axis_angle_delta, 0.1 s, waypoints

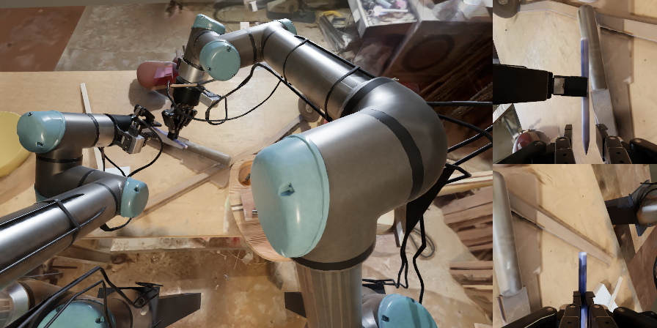R 481 203 142, -49 42 -76, -64 42 64, 8. L 498 258 146, 54 -35 -77, -64 42 -64, 30. Camera 77 1 757, 45 -2 -90, -1 -100 1

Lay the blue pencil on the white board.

right position: 0.0 0.0 0.0; rotation: 0.77 0.63 -0.11 0.3; gripper: 0.0
left position: 0.2 0.0 -0.4; rotation: -0.71 -0.16 0.69 0.3; gripper: 3.0
